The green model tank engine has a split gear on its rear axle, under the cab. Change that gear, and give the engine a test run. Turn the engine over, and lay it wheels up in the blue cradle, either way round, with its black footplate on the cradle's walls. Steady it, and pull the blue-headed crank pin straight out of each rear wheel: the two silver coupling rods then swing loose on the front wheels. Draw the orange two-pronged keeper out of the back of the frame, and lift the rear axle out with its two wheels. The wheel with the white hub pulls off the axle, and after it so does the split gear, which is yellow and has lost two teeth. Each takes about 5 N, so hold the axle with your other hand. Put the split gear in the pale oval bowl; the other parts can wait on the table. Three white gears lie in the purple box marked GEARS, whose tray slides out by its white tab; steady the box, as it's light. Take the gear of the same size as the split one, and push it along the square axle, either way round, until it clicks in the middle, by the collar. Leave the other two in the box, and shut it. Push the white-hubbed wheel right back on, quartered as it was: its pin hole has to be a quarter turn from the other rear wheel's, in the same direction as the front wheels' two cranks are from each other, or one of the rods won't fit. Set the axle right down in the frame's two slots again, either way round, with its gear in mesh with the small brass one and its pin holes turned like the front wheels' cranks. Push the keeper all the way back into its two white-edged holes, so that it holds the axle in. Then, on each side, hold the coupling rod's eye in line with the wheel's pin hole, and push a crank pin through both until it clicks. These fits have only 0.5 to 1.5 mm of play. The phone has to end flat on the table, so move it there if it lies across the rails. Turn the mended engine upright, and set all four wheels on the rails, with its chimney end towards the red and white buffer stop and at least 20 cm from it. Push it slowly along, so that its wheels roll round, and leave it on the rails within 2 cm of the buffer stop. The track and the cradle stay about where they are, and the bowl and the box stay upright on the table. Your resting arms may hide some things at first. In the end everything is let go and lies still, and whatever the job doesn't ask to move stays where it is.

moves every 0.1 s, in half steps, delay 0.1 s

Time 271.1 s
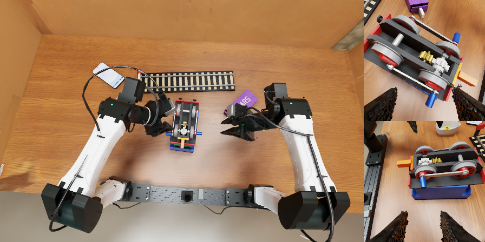C572 R537669297421561500511514598031 L492678305563578508539478411055

R500504500496502503500 L511506505481440526500
L513498510485440524500
L512490516489440525500
L512492518489440525500
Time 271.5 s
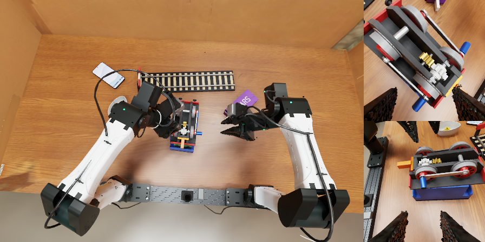C572 R537669297420560499511516598031 L496678304550586514563476426055

R500504498 L512498518487440527500
R500504498 L512504518487440527500
R500504498 L512502518489440527500
R502504498 L512498518491440525500
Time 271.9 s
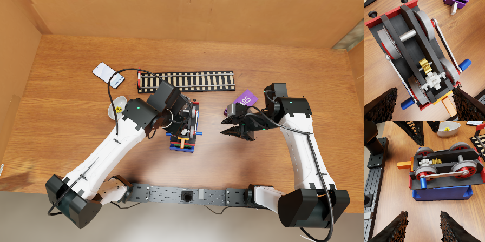C572 R537669297420560499511516598031 L499676305535592518582480446055

R500504498 L514498520493442525500
R500504498 L514498520493442525500
R500504498 L516498520493442527500
R500504496 L513516522497450522500
